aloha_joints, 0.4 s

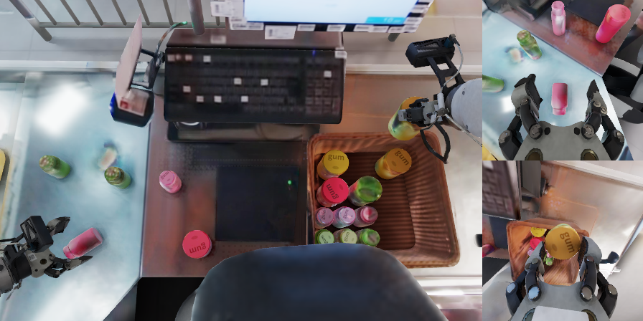R joints -108 35 122 -106 29 25 62, 453 -324 308, 36 1 -93, 13 -99 4, 65. L joints -97 -17 152 -99 49 -26 48, 250 407 108, 44 -70 -56, -84 -54 2, 89. Camera 184 34 964, 27 -1 -96, -4 -100 0
[-1.693, -0.292, 2.660, -1.727, 0.858, -0.446, 0.846, 0.74, -1.886, 0.610, 2.130, -1.856, 0.513, 0.443, 1.076, 0.54]

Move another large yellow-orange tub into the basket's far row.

[-1.770, -0.003, 2.790, -1.242, 1.139, -0.492, 1.369, 0.75, -1.850, 0.462, 2.130, -2.136, 0.497, 0.715, 0.968, 0.38]
